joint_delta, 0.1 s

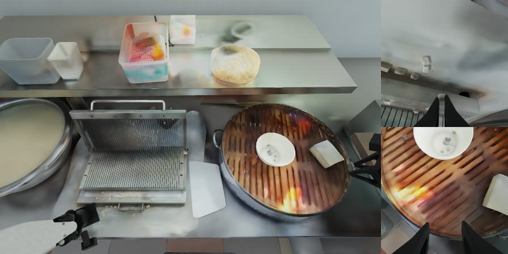R joints -24 -108 59 122 -65 -19 20, 379 -437 314, 36 36 -86, 70 -71 -1, 35. L joints 24 82 -85 -111 -70 9 35, 307 447 53, 39 12 -91, -39 92 -4, 6. Torso joints -135. Base. Camera 161 59 849, 57 0 -82, 1 -100 0

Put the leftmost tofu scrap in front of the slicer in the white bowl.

R500500500500500500500501 L502499502497513500520497 B500500500
